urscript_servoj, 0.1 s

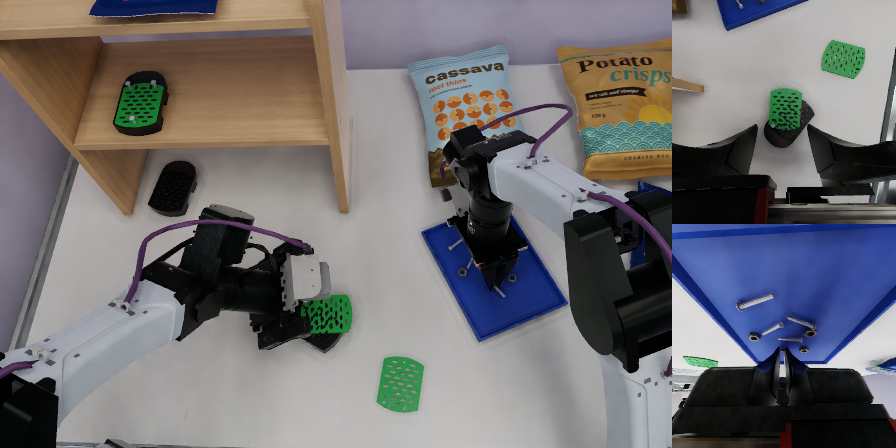R joints 22 127 92 -63 0 0, 321 -177 15, -13 -5 -99, 37 -93 0, 7. L joints -23 85 42 -15 37 51, 259 109 63, 15 -72 -68, -99 -14 -7, 77. Camera -14 -12 852, 46 9 -88, 4 -100 -8
servoj([0.3764, 2.2250, 1.6071, -1.0959, -0.0067, -0.0022]) # right
rq_move(235) # right
servoj([-0.3993, 1.4913, 0.7267, -0.2702, 0.6511, 0.8819]) # left
rq_move(29) # left

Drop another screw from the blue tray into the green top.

servoj([0.3737, 2.2223, 1.6087, -1.0943, -0.0124, -0.0056]) # right
rq_move(192) # right
servoj([-0.4682, 1.6275, 0.8063, -0.2617, 0.6495, 0.8759]) # left
rq_move(32) # left
